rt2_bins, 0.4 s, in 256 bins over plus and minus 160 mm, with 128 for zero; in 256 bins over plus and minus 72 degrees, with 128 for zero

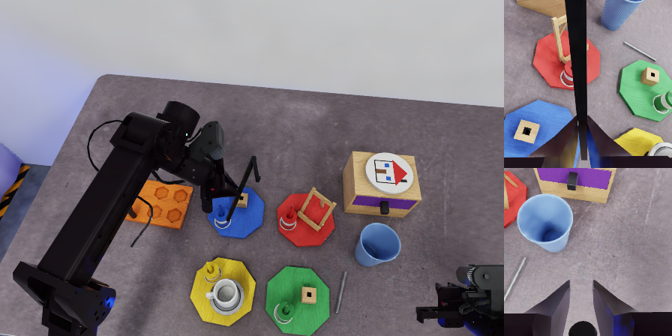R 295 -315 202, 57 7 -82, 14 -99 1, 20. L 442 72 189, 0 -70 -72, -94 -23 23, 7. Camera 152 -4 782, 51 7 -86, 12 -99 -1

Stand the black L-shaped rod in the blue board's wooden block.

0 128 128 128 128 128 128 195 170 141 96 106 106 116 255
